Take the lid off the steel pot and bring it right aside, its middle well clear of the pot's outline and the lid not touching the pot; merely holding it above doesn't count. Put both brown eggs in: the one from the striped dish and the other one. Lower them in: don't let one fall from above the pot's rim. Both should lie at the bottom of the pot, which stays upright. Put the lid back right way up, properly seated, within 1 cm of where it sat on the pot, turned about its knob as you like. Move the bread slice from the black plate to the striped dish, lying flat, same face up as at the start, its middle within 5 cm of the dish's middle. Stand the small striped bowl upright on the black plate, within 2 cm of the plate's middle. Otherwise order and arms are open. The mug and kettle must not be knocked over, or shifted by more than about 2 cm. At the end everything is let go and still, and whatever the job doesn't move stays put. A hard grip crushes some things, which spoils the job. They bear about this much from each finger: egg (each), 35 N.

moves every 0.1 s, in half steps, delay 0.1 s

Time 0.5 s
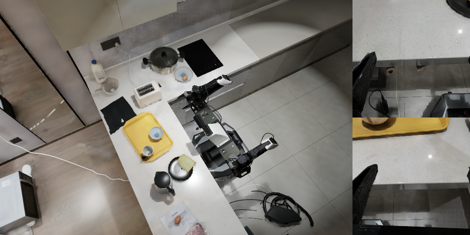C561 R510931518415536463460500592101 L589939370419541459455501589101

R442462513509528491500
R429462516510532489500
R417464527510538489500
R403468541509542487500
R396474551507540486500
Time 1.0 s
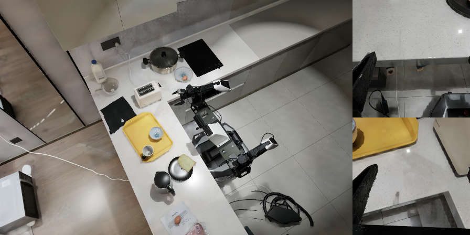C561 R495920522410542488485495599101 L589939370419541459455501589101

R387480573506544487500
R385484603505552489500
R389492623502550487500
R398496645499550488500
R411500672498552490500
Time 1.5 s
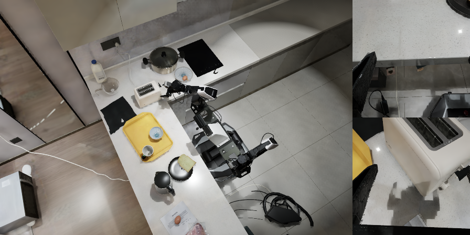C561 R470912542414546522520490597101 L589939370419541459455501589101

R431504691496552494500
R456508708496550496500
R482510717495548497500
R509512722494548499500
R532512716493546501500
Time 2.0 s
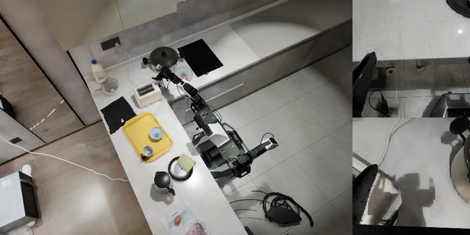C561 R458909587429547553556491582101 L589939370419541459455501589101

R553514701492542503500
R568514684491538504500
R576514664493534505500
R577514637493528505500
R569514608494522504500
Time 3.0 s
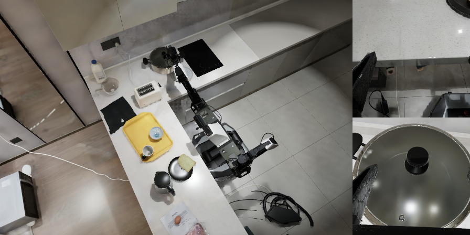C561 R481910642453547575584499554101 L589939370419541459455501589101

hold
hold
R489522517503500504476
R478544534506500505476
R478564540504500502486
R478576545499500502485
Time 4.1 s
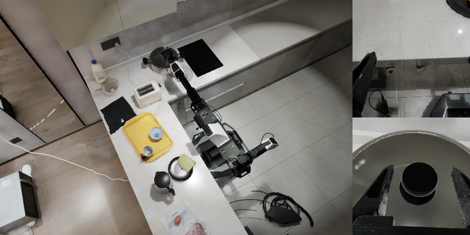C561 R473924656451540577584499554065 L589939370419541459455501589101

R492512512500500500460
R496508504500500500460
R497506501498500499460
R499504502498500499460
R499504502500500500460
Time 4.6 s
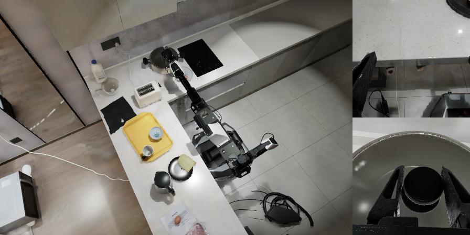C561 R471925658451540577584499554041 L589939370419541459455501589101

R500504500500502500460
R500490500
R502472501
R500436500
R500402500
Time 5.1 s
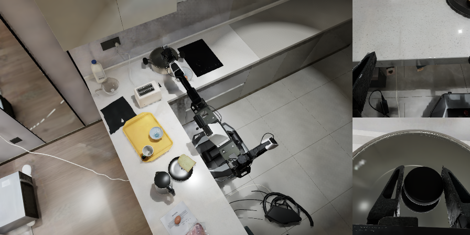C561 R471925658452543576584500554041 L589939370419541459455501589101

R499406502509498504490
R494418504516498508490
R489440499515496505490
R487452498513496505490
R487452498513496505490
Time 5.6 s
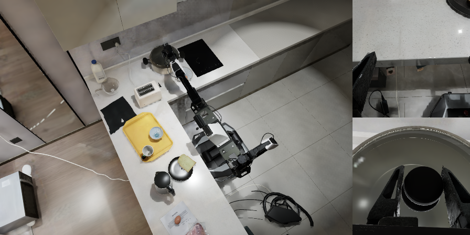C561 R473920658454547575585501552041 L589939370419541459455501589101

R486450497513496505490
R489456499511496505490
R494470499507498504490
R500488500
hold
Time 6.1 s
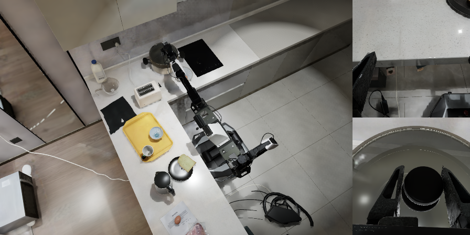C561 R471914658451541577584500554041 L589939370419541459455501589101

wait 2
R531502505500504500490
R560504506500508500490
R581504507500512500490
R582502506500510500490
R575498502500508500490
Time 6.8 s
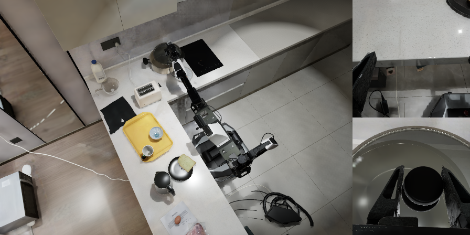C561 R482915659455541579587500549041 L589939370419541459455501589101

R575498502500508500490
R575498502500510500490
R576500505500510500490
R576498505500510500490
R576500505500510500490
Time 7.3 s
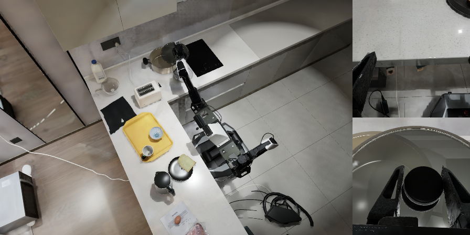C561 R501914660462542583591500542041 L589939370419541459455501589101

R576500505500510500490
R576500505500510500490
R576502505499510502490
R578504506499510502490
R580508507497512501490
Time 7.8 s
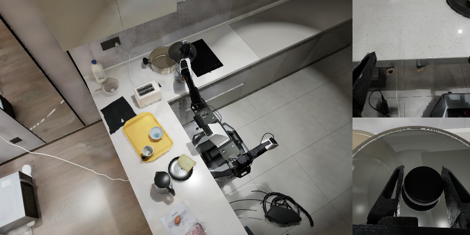C561 R519913662469541586594500534041 L589939370419541459455501589101

R580510507498512499490
R577512507497512501490
R577514507497512501490
R577514507497512501490
R577518507499514502490
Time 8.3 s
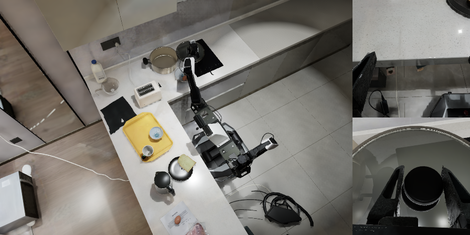C561 R538913663479541589597500523041 L589939370419541459455501589101

R577522507499514502490
R577524507497514501490
R577532507497518501490
R576538509497520501490
R570542508497518501490
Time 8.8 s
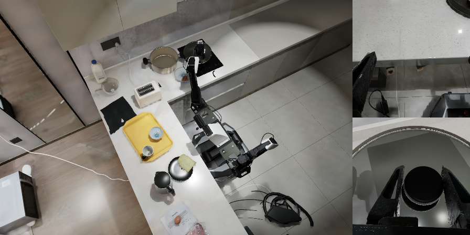C561 R556916665491540591600500510041 L589939370419541459455501589101

R562556506497518501490
R555566507497518501490
R546574507495518502490
R533584505495516502490
R520588505496514503490
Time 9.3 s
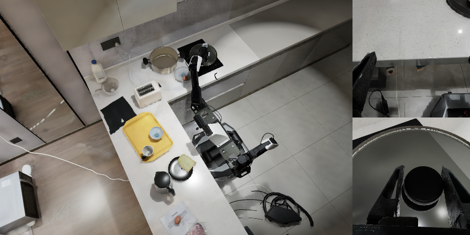C561 R570927666507540592600499493041 L589939370419541459455501589101

R509592504495514502490
R502566501495508502490
R496558500
R496550503500500500490
R495552502498502499490
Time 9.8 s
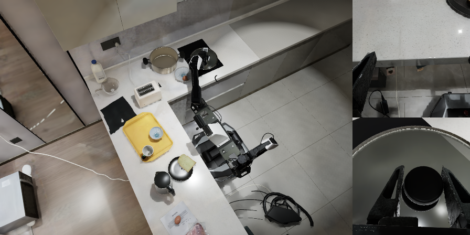C561 R573941667514540591599500484041 L589939370419541459455501589101

R495554497
R496546498
R497534501497502501490
R496526500
R494524499
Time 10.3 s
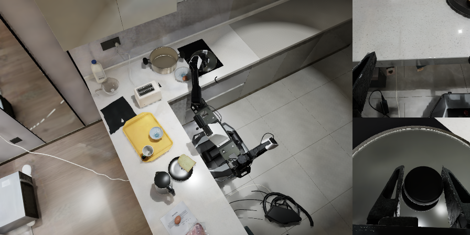C561 R573949667517541590598500482041 L589939370419541459455501589101

R494522499
R494524499
R495528497
R495526497
R496522496497500501522
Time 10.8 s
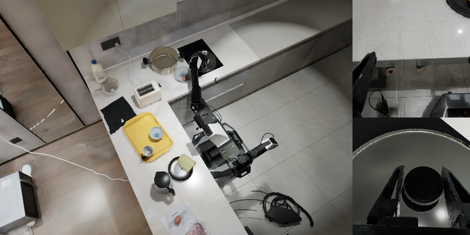C561 R573951668516540590598500482041 L589939370419541459455501589101

R496516496497500501522
R496518496495498502519
R499538488487500503500
R502542487487502503500
R500534491490500502500
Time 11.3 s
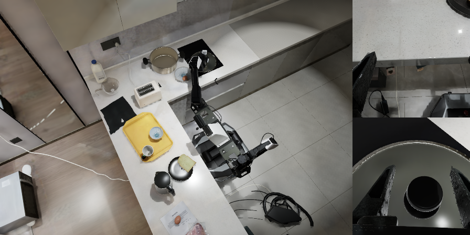C561 R572948669516536592598500483062 L589939370419541459455501589101

R500526491492500503500
R500514496
R499506497
hold
hold
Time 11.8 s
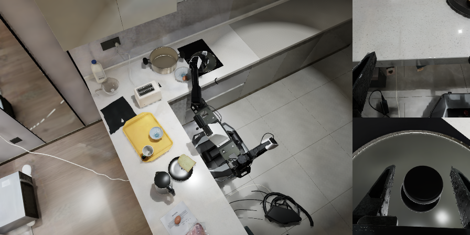C561 R573952668516540590598500482062 L589939370419541459455501589101

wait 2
R496476482500500500505 L482484482505494489500
R492450462500500500505 L465468462513486479500
R483434453499502497505 L451464451514484476493
R478426455501506494500 L447472449513484478493
R467448459496510494500 L446482448512484481493
R459466461493512492500 L447488444510482480500
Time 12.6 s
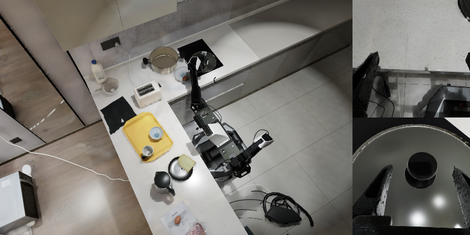C561 R570945658520544587598498479067 L581933362431557456447501584094

R453480465491510491500 L446492455511488483500
R453482465490508493500 L432496470513498487495
R456484462490510493500 L445500450507486486500
R456484462492510494500 L444504452509486487500
R454484463492508494505 L446508448509486487500
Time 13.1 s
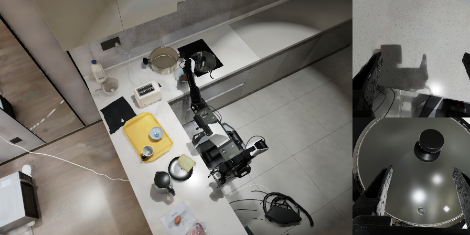C561 R562944649532552579594490468068 L567931349444568452437502577087

R455486461492508494505 L444508447506486487500
R454486463492508494500 L446510446505484489500
R454486466493508496500 L446512448504486491493
R454486466493508496500 L446514448504486493493
R454486466494508495500 L447516449504486493500
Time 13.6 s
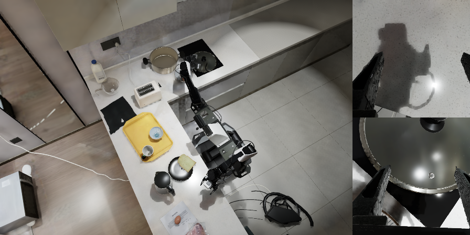C561 R552944638541559570590483461072 L554933337456574450428504569083

R454488466493506496500 L447518449503486495500
R455490464493506496500 L446518446503486495500
R457490465493508496500 L448518447503488495500
R455490464493506496500 L446518446499488497500
R455490464493506496500 L446520446498488499500
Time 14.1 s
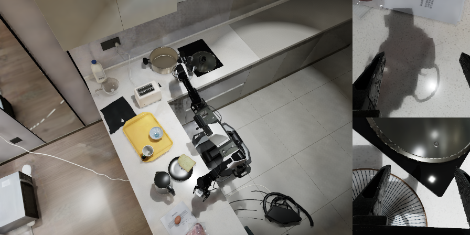C561 R543944628549563560586477455072 L541936324465577447421505560081

R455492464493506496500 L447522449500488500500
R455492464492506498500 L447522449497488501500
R457494465492506498500 L445522450496488503500
R457494465492506498500 L446522452496488503500
R457494465492506498500 L446524452496490503500
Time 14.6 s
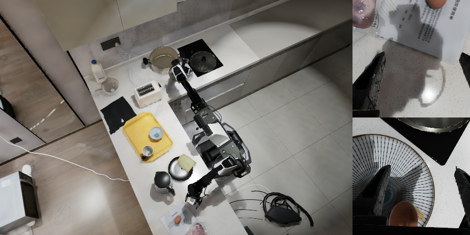C561 R534944618554568550582471450072 L528940312469575441414505551081

R458494463492506498500 L443524453496490504500
R461496467495506497500 L446522457496490507500
R473496482496502498500 L464516473498494504500
R478496487496502498500 L472512479496496503500
R479496483496504500500 L471510481496496504500
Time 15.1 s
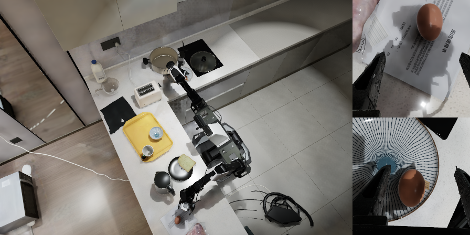C561 R526944610557570542578468447072 L517945302471572437411504545081

R479498485 L470508480496496507500
R481498488497502501500 L474512485497496505500
R485498490 L479508487
R487500494498500499500 L482504491498498504500
R490500493 L484504492
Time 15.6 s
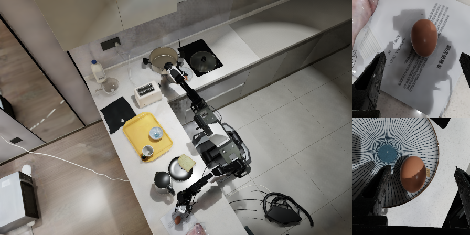C561 R522944606559571539577466446072 L512946298471569434409501542081

R489500495498502499500 L484506492498498504500
R489498495 L486506493
R489498495497500501500 L487506495
R493498496 L490504497
R495498502 L496504500
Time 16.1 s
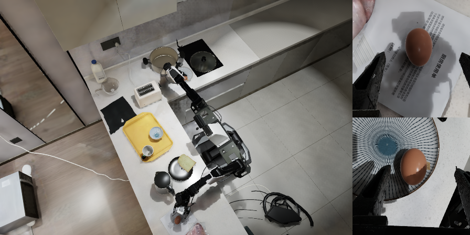C561 R521944604560572536576464446072 L509947296470567432409500541081

R496498503
hold
hold
hold
hold
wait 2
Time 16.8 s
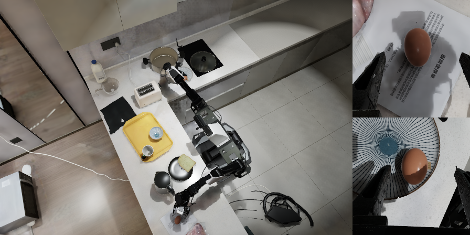C561 R520944605559572537576464446072 L508947296470568433409500541081

R506518496514490503500 L498522490499498502489
R514536494527480505500 L497544479499496502489
R528552494525480504495 L496564469501496498492
R533558501521484504495 L494572463
R525538504511492501500 L494544472
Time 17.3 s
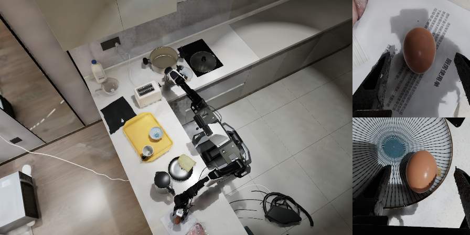C561 R522952606551567554583476450069 L507956293471568432408500539069

R521526499 L496522482
R513520509 L496512487
R513516506501500498468 L496502489496500503468
R509508500499500497468 L499500493497500501468
R505502498499500497481 L500500496500500500481
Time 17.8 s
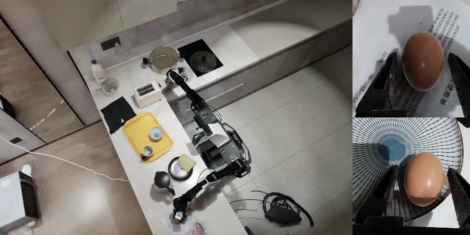C561 R525958607549566557585477453049 L506961290471567432408500538049

R504500500501502498493 L501502498500502500493
R504498500501502498493 L502502496500500500493
R504498500501500498493 L504502497500500500493
R504472500 L501472498
R503444499 L503444499
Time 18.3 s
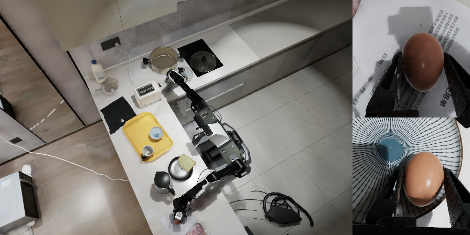C561 R526957607551565556585475453043 L506961289471567432408500539044

R496422503 L499422497
R493412505506500505490 L496408496
R494442504504500504490 L495432497496500504490
R494472504504500504490 L496468498
R497492501 L498492499
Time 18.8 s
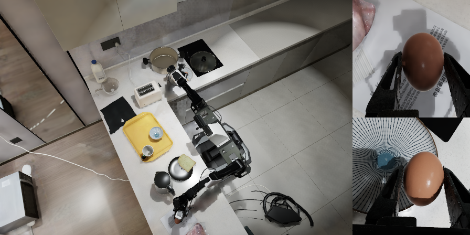C561 R526944607551565557584475452043 L506948289472568432408500538044

R499498502502500501504 L497494501
R499498502500500500490 L497494501
R500498500500500500493 L498494499
R499498502502500501493
R499498502502500501493
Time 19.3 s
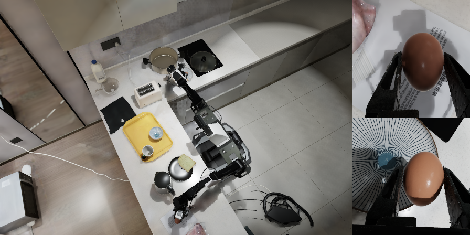C561 R526943607551565557584476452043 L506947289472567432408500539044

R490492511499494502490 L511484523500512500490
R479482523498490504490 L520468546500524500490
R473476531502488505490 L528454561499528502490
R472474533503486504490 L525448562498528504490
R473476531503486504504 L525460566501528503490
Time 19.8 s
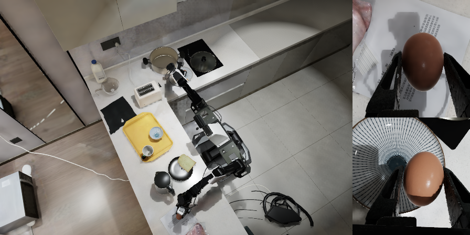C561 R522940610545566560588477459043 L510943297462568437415501553044

R472476533502488505490 L523470570501528503490
R472476533502486505493 L519474573499526502490
R474476534500486504493 L517474573499526502490
R476478530500488504493 L514478570499526502490
R475478532500488504490 L513482572499524502490
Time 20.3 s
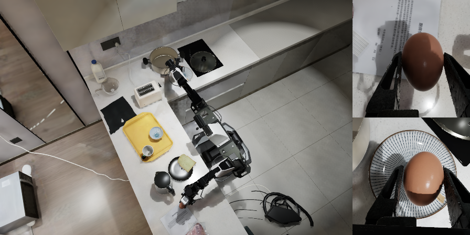C561 R516934618535568565593480470043 L514937314448568448430501572044

R475478532500486504490 L511486575501524503490
R477480533500486504490 L510486574501524503490
R477480533500486504490 L509488572501524503490
R475480532500486504504 L507490575501524503490
R475480532500486504490 L506492577499524502490
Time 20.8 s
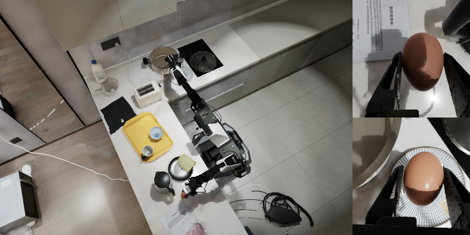C561 R509929625524569568597483483043 L517935331438568461447500585044

R474480534500484504493 L503494578499524502490
R475482537500484504493 L502496580501524503490
R476482535498486504493 L503498578501524503490
R475484537497484505490 L503500578501524503490
R474484538497482505490 L501502579501522503490
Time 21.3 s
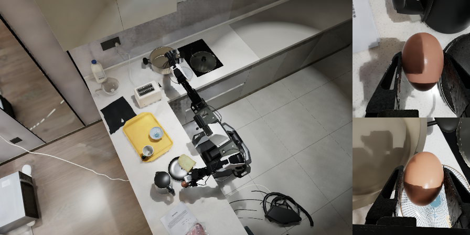C561 R502924633511571570599486498043 L518935350431568475466500594044

R477486537498484504490 L501502579500522500490
R475488537498484504490 L501504579500522500490
R474490538497482505490 L498504580501522503490
R474490538497482505490 L499506578501522503490
R476494539497480505490 L497508577501522503490
